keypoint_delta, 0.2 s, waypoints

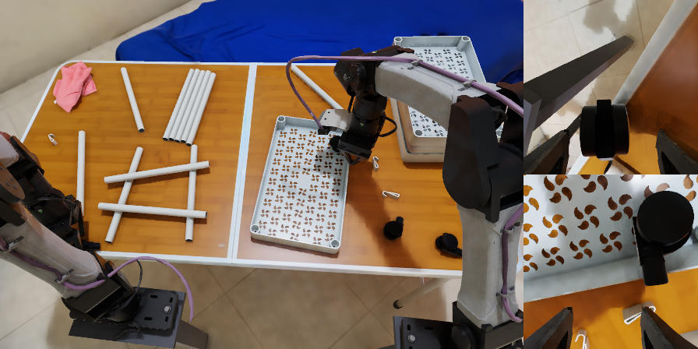R 180 664 430, 2 100 -4, 46 3 89, 44. L -430 698 242, 14 94 -32, -35 35 87, 58. Camera 731, -4 87 50, 100 5 0

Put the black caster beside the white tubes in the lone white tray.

R547475447494501504498498513 L498504497502497490499497499
